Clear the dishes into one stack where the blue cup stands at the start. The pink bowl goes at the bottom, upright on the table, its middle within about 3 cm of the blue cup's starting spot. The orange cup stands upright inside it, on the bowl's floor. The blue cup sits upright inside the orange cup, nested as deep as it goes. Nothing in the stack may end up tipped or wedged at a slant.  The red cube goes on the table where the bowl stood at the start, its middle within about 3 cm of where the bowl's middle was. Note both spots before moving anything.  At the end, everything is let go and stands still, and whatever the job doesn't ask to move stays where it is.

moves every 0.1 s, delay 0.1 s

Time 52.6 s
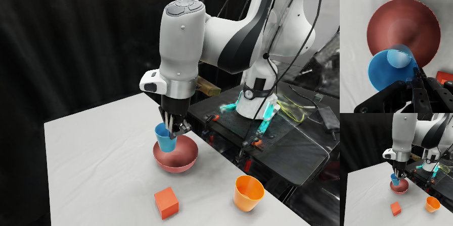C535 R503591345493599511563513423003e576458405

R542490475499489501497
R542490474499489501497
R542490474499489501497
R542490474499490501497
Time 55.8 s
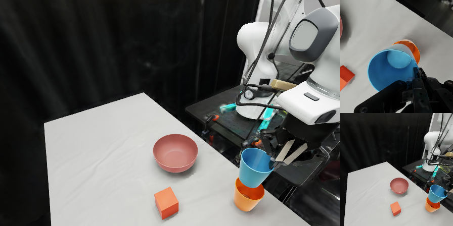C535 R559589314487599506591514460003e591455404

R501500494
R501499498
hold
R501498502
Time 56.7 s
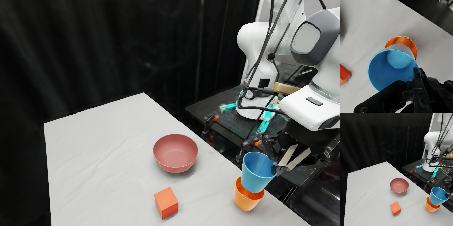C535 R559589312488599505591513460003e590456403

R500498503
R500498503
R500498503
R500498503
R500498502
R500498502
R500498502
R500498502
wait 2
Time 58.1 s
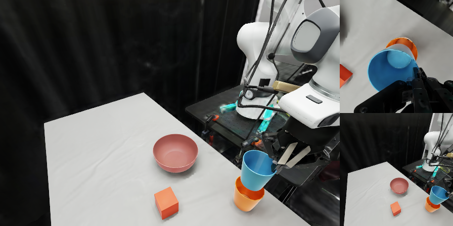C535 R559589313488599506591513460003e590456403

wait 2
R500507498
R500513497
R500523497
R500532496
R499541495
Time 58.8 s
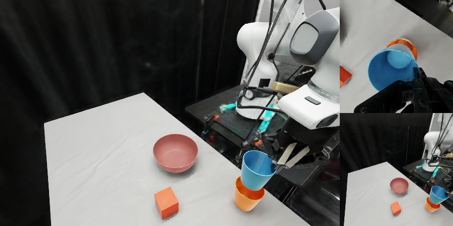C535 R560591314489599505591512460003e590456403

R497545495
R495544494
R494541494
R495545497
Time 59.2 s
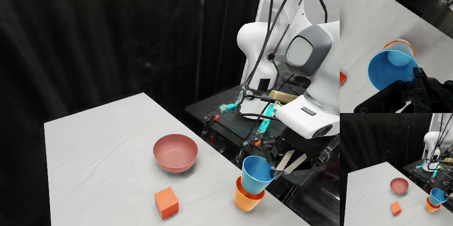C535 R560595313488599504591513461003e588457399

R496548499
R496549500
R496543498
R494529495
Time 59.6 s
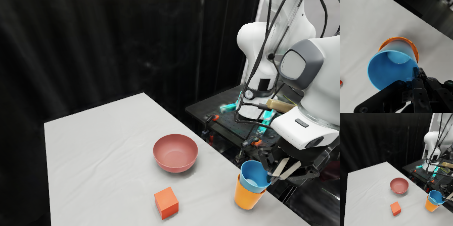C535 R560603313489599503591512461003e585458396

R495527498
R495525496
R494523494
R494520494
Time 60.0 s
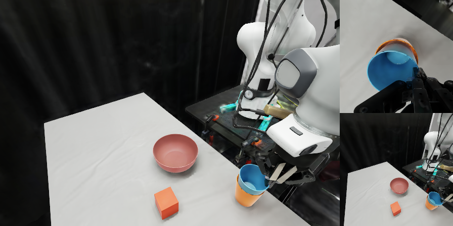C535 R560606314489599505591512461003e583460393

R494519494
R495518495
R495517495
R495517495
R495517495
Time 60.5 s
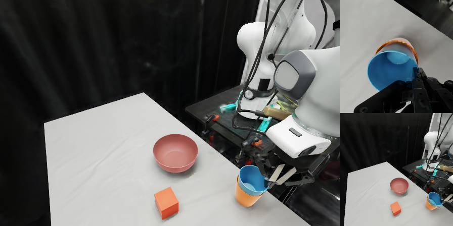C535 R560607314489599504591512461003e582460392

R496516495
R497513495
R499508496
R500502496
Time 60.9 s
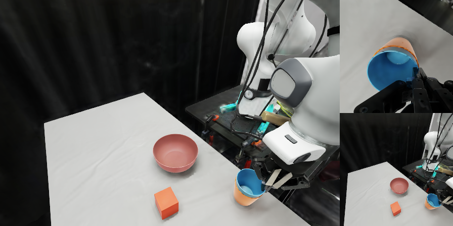C535 R559611313488599505591513459003e580462389

hold
hold
hold
hold
R500500501500500500521
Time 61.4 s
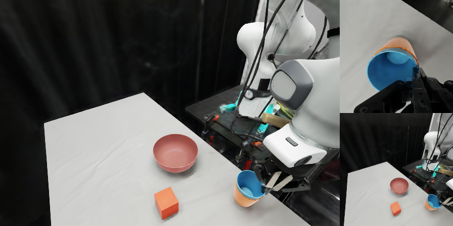C535 R559611313488599505591513460003e580462388

R500500501500500500521
R500500501500500500521
R500499500500500500509
R500497499
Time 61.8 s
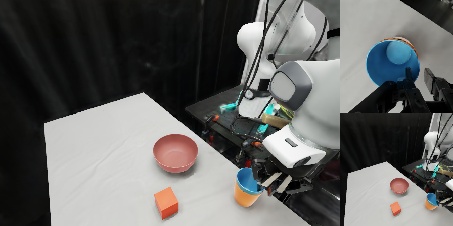C535 R559612313489599506591513460024e580462388

R500497499
R500497500
R500497501
R500498501
R500498501
R500498501
R499502501
R498507501
R498511500
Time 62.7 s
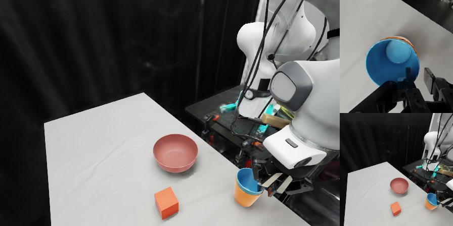C535 R559611313488599505591513460024e580462388

R498514500
R500514500
R500512500
R501509499
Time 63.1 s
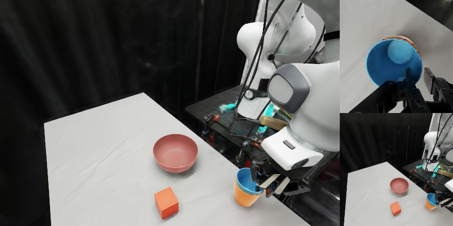C535 R558614313488599505591513460024e579463387

R500506499
R500505498
R500505498
R500505498500500500476
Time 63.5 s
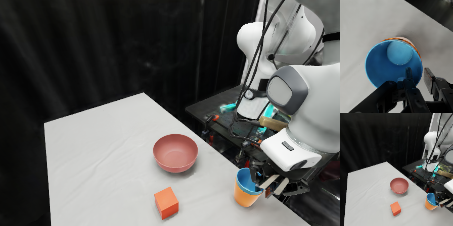C535 R558614313488599505591513460023e578463386

R500504499500500500476
R500503499500500500477
R500501499500500500492
R500501499500500499494
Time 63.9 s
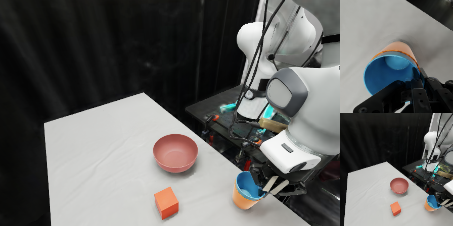C535 R558615313488599505591513460005e578464385

R501501500500500499494
R501501500500500499494
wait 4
R500490500
R500479501
R493469506500502499494
R486459513500504500494
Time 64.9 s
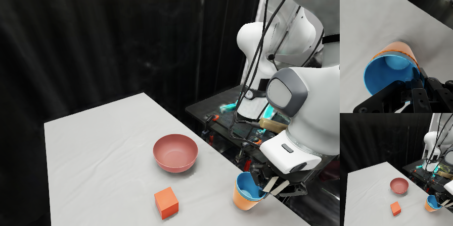C535 R557613312489599505590512458005e579463387

R476456523501507501494
R470455531501509501494
R468459537501510501494
R469463541501510501494
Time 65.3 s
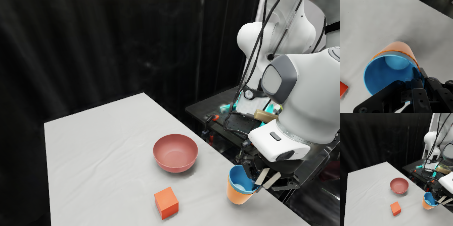C535 R549606314490599506587512451005e580461392

R469467543501511501494
R470468544501511500494
R471469543500511500494
R471470543500511500494
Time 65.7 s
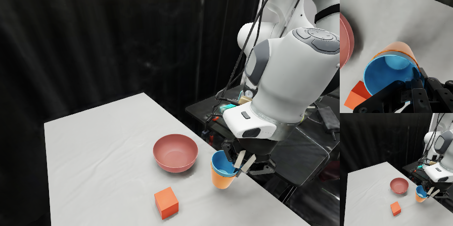C535 R538601323490599507580513442005e581458398

R471473543500511500494
R472475543500511500494
R472478542500511500494
R472481541500511499494
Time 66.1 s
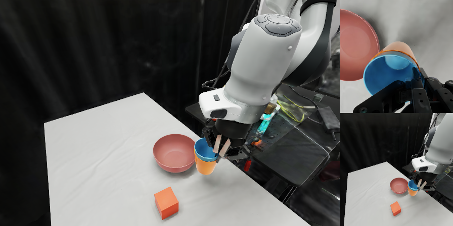C535 R526597331490599508573513433005e581457402

R473484541500512499494
R473485540500512499494
R473485539500511499494
R472485537500511499494
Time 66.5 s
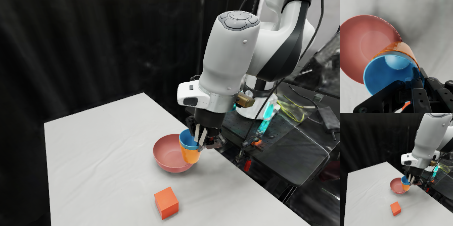C535 R515596341491599510564513424005e579457404

R472488535500511499494
R471490533500512499494
R477503527500509499494
R484516520500506498494
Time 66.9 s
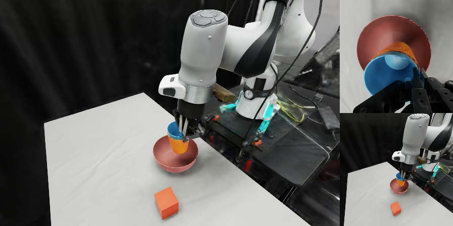C535 R505596351491599511555514417005e577457405

R492517511500503498494
R497523504
R499523501
R499522500
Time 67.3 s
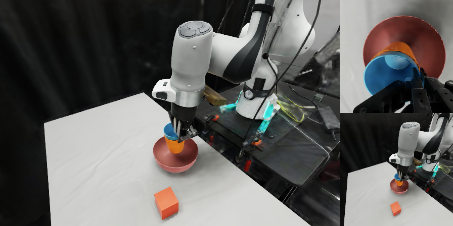C535 R504603353493599511553512416005e572459403

R498516501
R497512502
R496509502
R496506503
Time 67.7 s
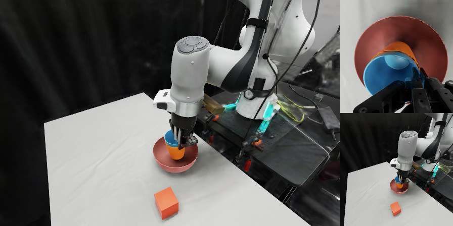C535 R504610353495599510553511416005e568461400

R497505503
R497504503
R497504503
R497504503
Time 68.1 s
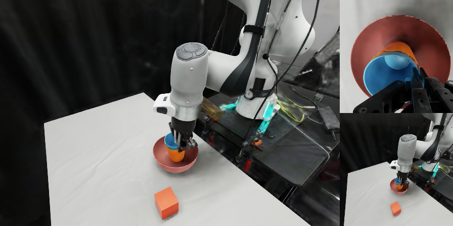C535 R504613353495599510553511416005e566462398

R497502503
R497499502
R498499503
R498499503
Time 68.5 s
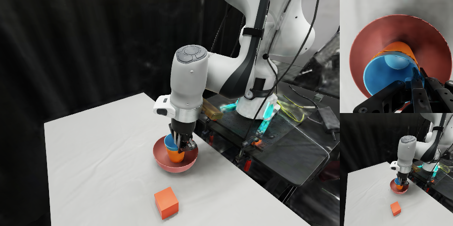C535 R504613353495599510553511416005e566463398

R498499503
R498499503
R498499503
R499499503
R499499502
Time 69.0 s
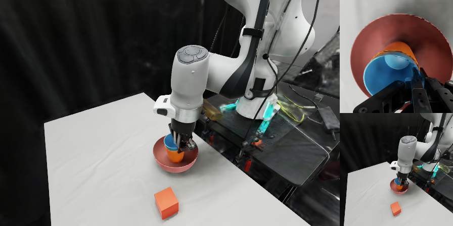C535 R503613353493599511553513416005e566463398

hold
hold
hold
R501499501500500500524
